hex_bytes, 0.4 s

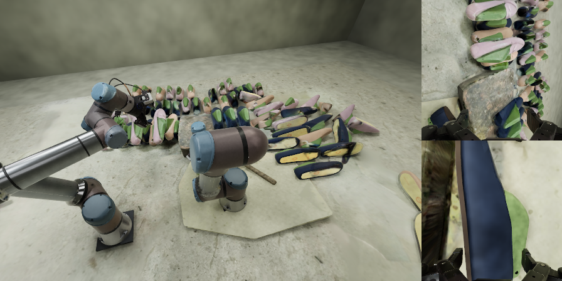R -43 924 762, 6 100 5, 18 4 -98, 87. L -307 583 800, 31 76 57, 6 -62 78, 88. Camera 890, 0 69 72, 100 0 0

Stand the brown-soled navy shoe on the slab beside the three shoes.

B1E7F07E19718C879A00F800800800800800800000
